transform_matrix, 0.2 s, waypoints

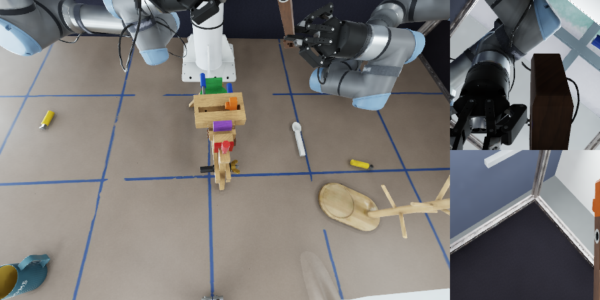R 353 58 506, 32 90 30, 79 -8 -61, 32. L 398 194 431, -2 -99 11, 78 -8 -62, 15. Camera 807 5 703, -41 7 -91, 6 100 5
right matrix: 0.527 0.787 0.321 0.353 -0.431 -0.077 0.899 0.058 0.732 -0.612 0.299 0.506; gripper: 0.032
left matrix: -0.620 0.784 -0.016 0.398 -0.075 -0.079 -0.994 0.194 -0.781 -0.615 0.107 0.431; gripper: 0.015

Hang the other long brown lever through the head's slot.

right matrix: 0.527 0.786 0.323 0.447 -0.433 -0.079 0.898 0.094 0.732 -0.613 0.299 0.506
left matrix: -0.618 0.786 -0.018 0.398 -0.074 -0.081 -0.994 0.194 -0.783 -0.613 0.108 0.431; gripper: 0.000
